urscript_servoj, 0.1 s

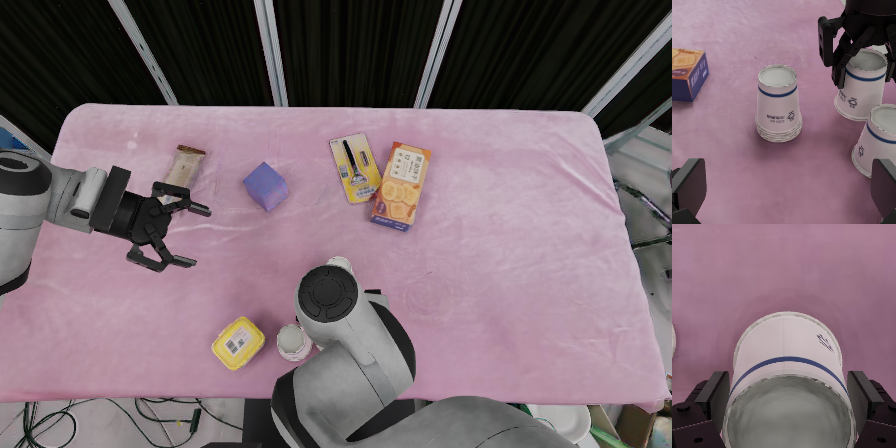R joints 13 -2 24 -156 2 152 79, 313 -16 93, -3 -3 -100, -100 -3 3, 61. L joints 1 12 20 -126 -52 92 100, 460 219 216, -13 -86 -50, -99 15 0, 85. Camera 233 -16 863, 37 0 -93, 1 -100 1
servoj([0.2281, -0.0431, 0.4238, -2.7237, 0.0388, 2.6458, 1.3744]) # right
rq_move(73) # right
servoj([0.0147, 0.2150, 0.3449, -2.1907, -0.9113, 1.6141, 1.7531]) # left
rq_move(0) # left

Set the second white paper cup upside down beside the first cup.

servoj([0.2294, -0.0084, 0.4309, -2.7640, -0.0239, 2.7494, 1.4492]) # right
